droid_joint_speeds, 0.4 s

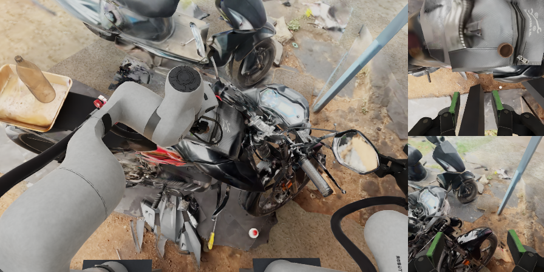R joints -9 -70 -38 -172 -2 159 -39, 349 -513 1219, 86 -2 -51, -1 -100 4, 91. L joints -4 -6 -26 -127 4 126 -13, 461 39 1086, 12 4 -99, -31 -95 -8, 50. Camera 72 1 1928, 40 -3 -92, -1 -100 2

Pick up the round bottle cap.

[0.00, 0.00, 0.00, 0.00, 0.00, 0.00, 0.00, 0.00, -0.09, 0.32, -0.03, 0.31, 0.15, -0.15, -0.13, 0.46]
